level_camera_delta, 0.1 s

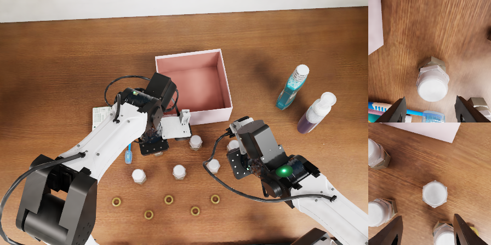R 124 807 244, -21 87 45, 91 0 42, 44. L -94 821 276, 2 100 4, 23 4 -97, 43. Camera 894, -2 93 37, 100 2 0

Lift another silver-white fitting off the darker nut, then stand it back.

R500500500500500500501 L498502499500500500501
